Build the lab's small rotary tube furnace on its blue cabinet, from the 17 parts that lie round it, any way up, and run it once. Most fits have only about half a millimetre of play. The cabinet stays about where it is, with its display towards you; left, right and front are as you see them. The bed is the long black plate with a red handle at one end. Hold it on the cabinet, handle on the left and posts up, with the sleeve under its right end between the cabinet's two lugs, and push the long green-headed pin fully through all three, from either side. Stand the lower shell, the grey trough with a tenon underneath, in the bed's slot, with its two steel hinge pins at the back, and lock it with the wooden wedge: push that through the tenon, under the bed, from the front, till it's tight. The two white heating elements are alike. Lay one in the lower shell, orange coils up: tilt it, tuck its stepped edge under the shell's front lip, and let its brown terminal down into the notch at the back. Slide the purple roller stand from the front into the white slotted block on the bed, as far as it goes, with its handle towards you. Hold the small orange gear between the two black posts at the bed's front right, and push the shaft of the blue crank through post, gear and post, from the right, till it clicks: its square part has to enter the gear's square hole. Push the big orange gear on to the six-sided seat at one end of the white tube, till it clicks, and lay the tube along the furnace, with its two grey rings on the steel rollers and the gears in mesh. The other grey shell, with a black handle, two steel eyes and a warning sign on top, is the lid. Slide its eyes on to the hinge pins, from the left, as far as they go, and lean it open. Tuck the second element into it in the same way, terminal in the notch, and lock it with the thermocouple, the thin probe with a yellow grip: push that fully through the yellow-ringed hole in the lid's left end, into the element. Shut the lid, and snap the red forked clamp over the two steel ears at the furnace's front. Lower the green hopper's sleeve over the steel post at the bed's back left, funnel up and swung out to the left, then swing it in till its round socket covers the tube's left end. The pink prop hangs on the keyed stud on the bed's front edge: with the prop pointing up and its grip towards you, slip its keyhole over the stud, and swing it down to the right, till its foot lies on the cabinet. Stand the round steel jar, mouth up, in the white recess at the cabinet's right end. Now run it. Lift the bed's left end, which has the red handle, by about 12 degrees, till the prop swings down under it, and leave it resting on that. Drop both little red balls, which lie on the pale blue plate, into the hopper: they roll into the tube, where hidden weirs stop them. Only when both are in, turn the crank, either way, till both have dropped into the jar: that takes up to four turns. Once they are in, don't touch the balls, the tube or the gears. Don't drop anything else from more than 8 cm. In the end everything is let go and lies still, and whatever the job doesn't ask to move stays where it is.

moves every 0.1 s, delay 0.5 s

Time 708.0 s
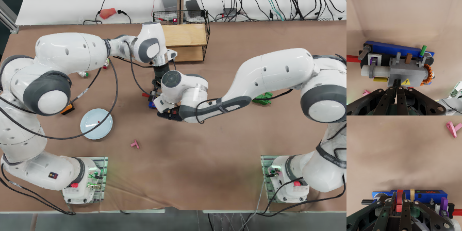C570 R499736340500600502403500523014e601616311 L490725362514588455599485500000e404612317

R499503507 L498505498
R500502508 L498505498
R500502508 L498505498
R500501509 L498505498
R500501511 L498505498
R501501512 L498505498
R501501513 L498505498
R501501515 L498505498
R502501516 L498505498
R502501517 L498505498
R502501519 L498505498
R503501520 L498505498
R503501520 L498505498
R503501520 L498505498
R502501520 L498505498
R502501520 L498505498
R502501520 L498505498
R502501520 L498505498
R502501520 L498505498
R502501520 L498505498
R502501520 L498505498
R502501520 L498505498
R502501520 L498505498
R502501520 L498505498
R502501520 L498505498
R501502515 L498505498
R500502512 L498505498
R500502511 L498505498
R499502508 L498505498
R498502506 L498505498
R497502503 L498505498
R497503502 L498505498
R497503502 L498505498
R496503501 L498505498
R496503500 L498505498
R495503499 L498505498
R495503499 L498505498
R495503499 L498505498
R496503500 L498505498
R496503501 L498505498
R496503501 L498505498
R497503501 L498505498
R497503502 L498505498
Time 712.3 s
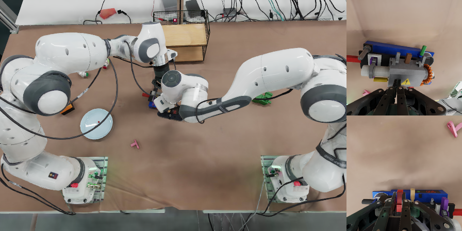C570 R499736341500600502403500523014e601616311 L490725362514588455599485500000e404612317

R497503502 L498505498
R497503502 L498505498
R497503501 L498505498
R497503501 L498505498
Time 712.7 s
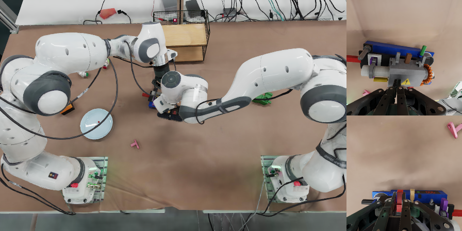C570 R499736340500600502402500522014e601616311 L490725362514588455599485500000e404612317

R498502500 L498505498
L498505498
L498505498
L498505498
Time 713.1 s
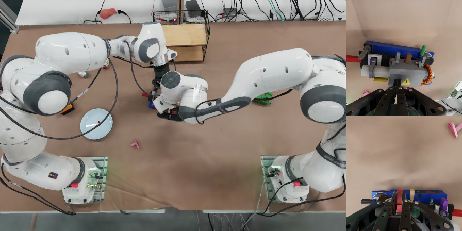C570 R499736340501600503402500522014e600616311 L490725362514588455599485500000e404612317

L498505498
L498505498
L498505498
L498505498
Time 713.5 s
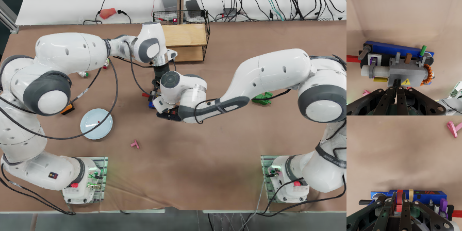C570 R498737341500600502402500522014e600617312 L490725362514588455599485500000e404612317

L498505498
L498505498
R501499501 L498505498
R502499501 L498505498
R502499502 L498505498
R502499503501500500490 L498505498
R502499503 L498505498
R502499504 L498505498
R503499504 L498505498
R503499504 L498505498
R503499505 L498505498
R503498505 L498505498
R503498506 L498505498
R503498506 L498505498
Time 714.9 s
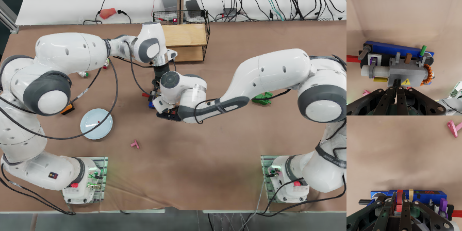C570 R498737341501600502402500522014e600617312 L490725362514588455599485500000e404612317

R503499506 L498505498
R504499507 L498505498
R504499508 L498505498
R504499510 L498505498
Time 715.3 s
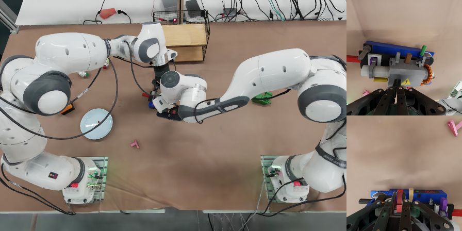C570 R498737342501600503402500522014e600617312 L490725362514588455599485500000e404612317

R505499511 L498505498
R505499513 L498505498
R505499514 L498505498
R505498513 L498505498
R503498510 L498505498
R501498506 L498505498
R501498506 L498505498
R501498506 L498505498
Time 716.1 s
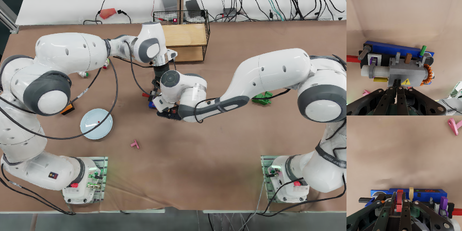C570 R498737343501600503402500522014e600617312 L490725362514588455599485500000e404612317

R501498506 L498505498
R501498506 L498505498
R501498506 L498505498
R501498506 L498505498
R501498506 L498505498
R501499506 L498505497
R501499505 L498505497
R501499505 L498505497
R501499505 L498505497
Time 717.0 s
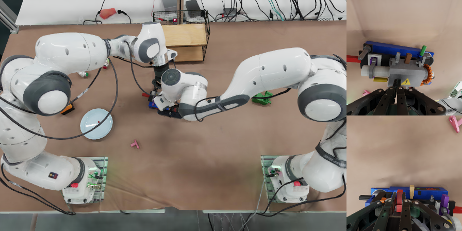C570 R499737344501600503402500522014e600617312 L490725362514588455599485500000e404612317

R501499504 L498505497
R500498502 L498505497
R500498502500500500520 L498505497
R500498502500500500520 L498505497
R500498502500500500520 L498505497
R501499500500500500512 L498505497
R499501496 L498505497
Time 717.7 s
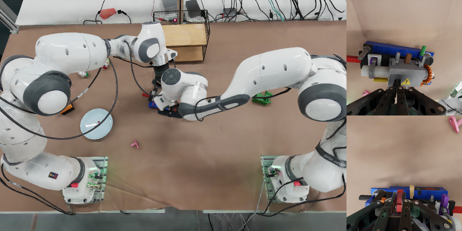C570 R499737344501600503402500522014e600617313 L490725363514588455599485500000e404612316

R499501496 L498505497
R499501496 L498505497
R499501496 L498505497
R499501496 L498505497
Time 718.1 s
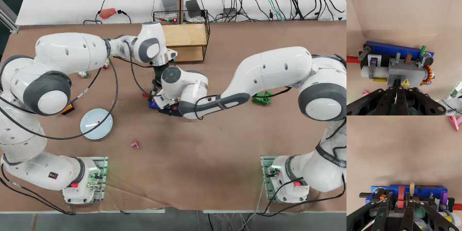C570 R499736346501600503402500522032e601617313 L490725363514588455599485500000e404612316

R499502496 L498505497
R499501496 L498505497
R499501496 L498505497
R499501496 L498505497
R499501496 L498505497
R499501496 L498505497
R499501496 L498505497
R499501496 L498505497
R500501497 L498505497
R499501498 L498505497
L498505497
R500499503 L497505497
R500498504 L497505497
R500498504 L497505497
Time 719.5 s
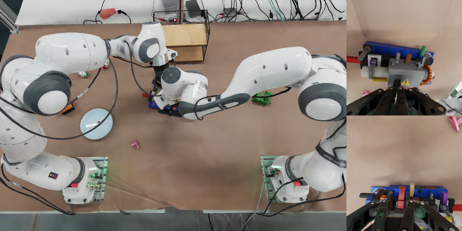C570 R499737345501600503402501521033e601617313 L490725362514588455599485500000e405612316

R500498504 L497505497
R498498499500502501500 L497505497
R496498494499503501500 L497505497
R494498489499503501500 L497505497
R492498484499503501500 L497505497
R491498480498503500500 L497505497
R489498476498503501500 L497505497
R489498475498503500500 L497505497
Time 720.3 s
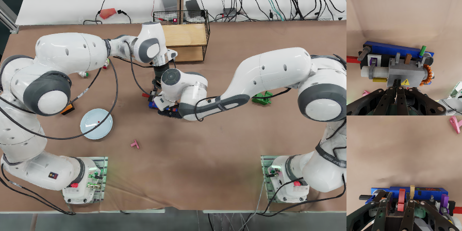C570 R499737344501600503402500521033e600617313 L490725362514588455599485500000e405612316

R494499477497503499500 L497505497
R498500482497503498500 L497505497
R500500487497502498467 L497505497
R502500490497502498467 L497505497
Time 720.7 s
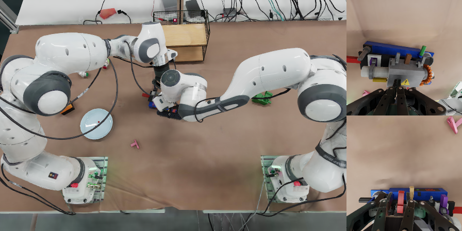C570 R498737342500600503403500523033e600617312 L490725362514588455599485500000e405612316

R503500492497502498467 L497505497
R503500492497502498482 L497505497
R503500492498502498500 L497505497
R503500493498501498500 L497505497
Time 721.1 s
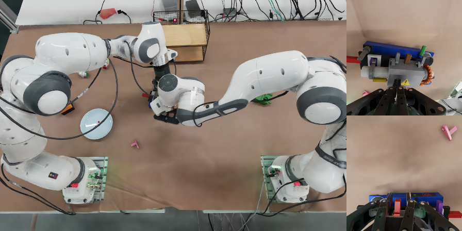C570 R495737338499600503403498525033e598617311 L490725362514588455599485500000e405612316

R503500493 L497505497
R503500494 L497505497
R502500496 L497505497
L497505497
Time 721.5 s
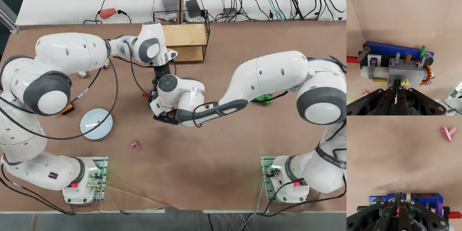C570 R494737337499600502403498525001e598617311 L490725362514588455599485500000e405612316

L497505497
L497505497
R500499503 L497505497
R500499504 L497505497
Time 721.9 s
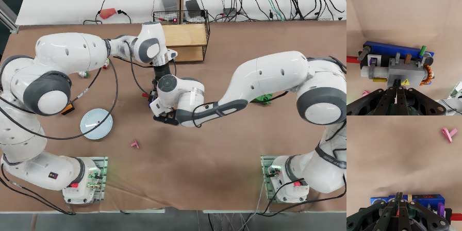C570 R495737336500600501403500526001e598617311 L490725362514588455599485500000e405612316

R501499505 L497505497
R501500507 L497505497
R502500507 L497505497
R502501509 L497505497
R502501509 L497505497
R502501510 L497505497
R502501509 L497505497
R502502509 L497505497
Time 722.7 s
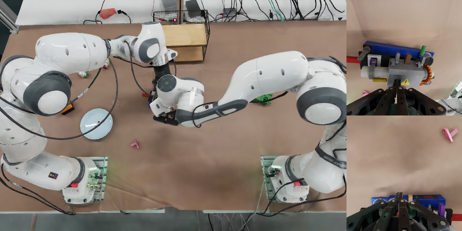C570 R495737335501600501403501526001e598617311 L490725362514588455599485500000e405612316

R502502508 L497505497
R502502508 L497505497
R502502508 L497505497
R502502508 L497505497
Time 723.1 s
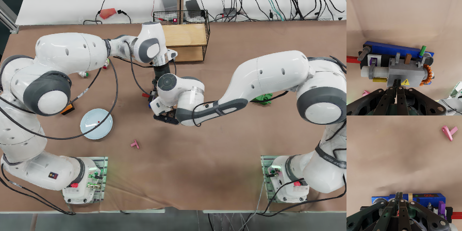C570 R496736337501600501404501527001e598617311 L490725362514588455599485500000e405612316

R502502508 L497505497
R502502508 L497505497
R502502508 L497505497
R501502508 L497505497
R501502507 L497505497
R501502507 L497505497
R501502507 L497505497
R501502507 L497505497
